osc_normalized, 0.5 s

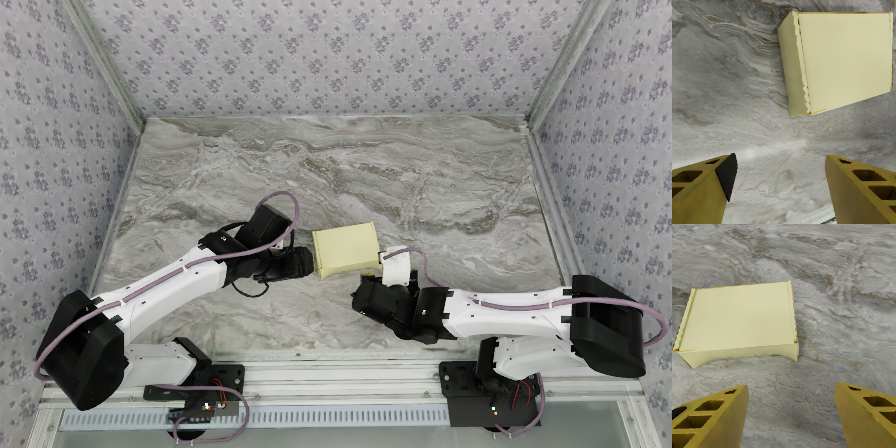R 197 -96 92, 78 10 -61, 11 -99 -2, 59. L 215 103 97, 29 -39 -87, -2 -92 40, 59. Camera -186 15 942, 52 -1 -86, -1 -100 0

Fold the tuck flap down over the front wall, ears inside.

[-0.007, -0.015, 0.013, 0.003, 0.004, 0.009, -0.29, -0.028, 0.025, 0.002, -0.009, -0.048, 0.006, -0.28]
